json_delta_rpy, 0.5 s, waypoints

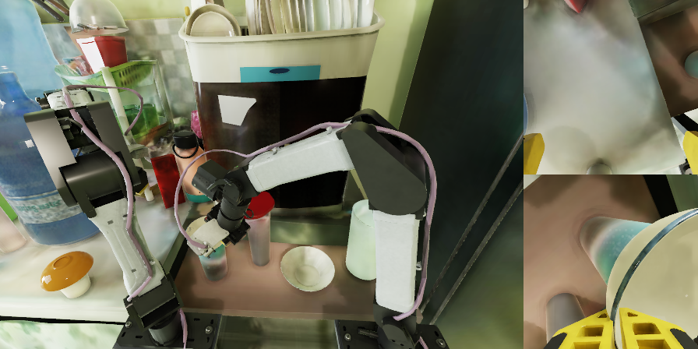R 188 144 176, 24 34 -91, 49 76 42, 3. L 254 405 290, 24 -9 -97, -35 -94 0, 94. Camera -247 -6 633, 85 8 -52, 7 -100 -4

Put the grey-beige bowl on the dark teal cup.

{"right": {"position": {"x": 0.1, "y": -0.8, "z": -2.3}, "rotation": {"roll": -0.3, "pitch": 0.0, "yaw": -0.1}, "grip": 0.50}, "left": {"position": {"x": 0.0, "y": -0.2, "z": -0.1}, "rotation": {"roll": -0.1, "pitch": -0.1, "yaw": 0.0}, "grip": 1.00}}
